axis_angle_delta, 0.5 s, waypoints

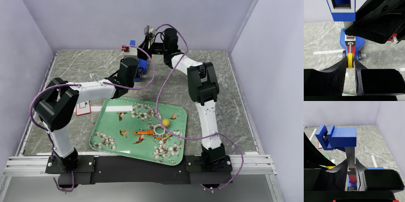R 501 35 210, 6 100 -1, 100 -6 0, 16. L 443 41 173, 96 -6 -27, -6 -100 1, 15. Camera -197 -38 878, 53 -2 -85, -1 -100 1

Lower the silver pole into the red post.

right position: -0.1 0.0 -0.6; rotation: -0.34 0.86 0.39 0.6; gripper: 1.3
left position: 0.5 0.1 0.0; rotation: -0.79 -0.46 -0.40 0.4; gripper: 0.0
